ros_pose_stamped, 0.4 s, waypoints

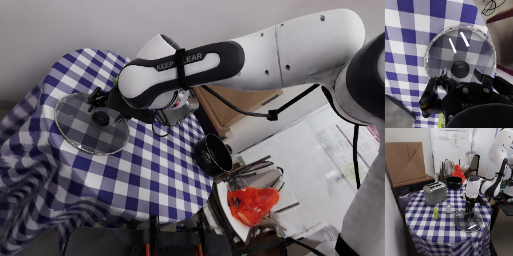R 518 273 49, 0 0 -100, -9 100 0, 81. Camera 69 424 512, 64 -62 -45, -14 -67 73
pose: {position: {x: 0.5175, y: 0.2730, z: 0.0489}, orientation: {x: 0.047, y: -0.999, z: -0.001, w: 0.000}}
gripper: {position: 0.0809}

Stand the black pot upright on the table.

pose: {position: {x: 0.5257, y: 0.2225, z: 0.1013}, orientation: {x: -0.024, y: -1.000, z: 0.001, w: 0.000}}
gripper: {position: 0.0804}
